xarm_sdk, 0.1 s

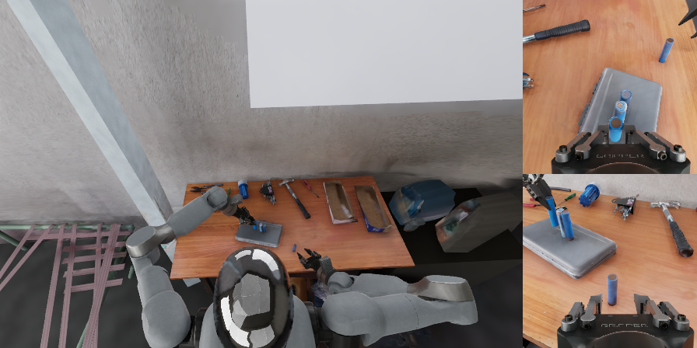R 385 -227 79, 75 33 -58, 40 -91 0, 42. L 541 1 109, 1 -58 -81, -100 -3 0, 17. Camera -115 -11 1256, 66 -3 -75, -5 -100 -1
right.set_servo_cartesian([385.5, -227.1, 79.4, 179.8, -54.8, 24.0])
right.set_gripper_position(347)
left.set_servo_cartesian([541.4, 0.6, 108.6, 179.8, -35.5, -88.3])
left.set_gripper_position(145)

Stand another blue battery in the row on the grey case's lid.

right.set_servo_cartesian([385.9, -229.0, 79.8, 179.3, -54.8, 24.5])
right.set_gripper_position(361)
left.set_servo_cartesian([540.9, -5.5, 98.8, 179.7, -35.3, -88.2])
left.set_gripper_position(0)
